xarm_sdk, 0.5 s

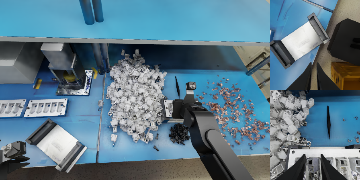R 641 -304 76, 68 -3 -73, -6 -100 -1, 27. L 452 205 133, 11 -32 -94, -94 -34 0, 9. Camera 432 -68 553, 50 -10 -86, -7 -99 8
right.set_servo_cartesian([641.3, -304.1, 76.4, -179.3, -42.7, -3.9])
right.set_gripper_position(233)
left.set_servo_cartesian([452.0, 204.7, 133.3, 179.7, -20.0, -69.8])
left.set_gripper_position(78)

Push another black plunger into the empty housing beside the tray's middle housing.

right.set_servo_cartesian([638.5, -303.2, 70.1, -179.5, -42.6, -3.6])
right.set_gripper_position(235)
left.set_servo_cartesian([452.0, 204.8, 133.2, 179.7, -20.0, -69.7])
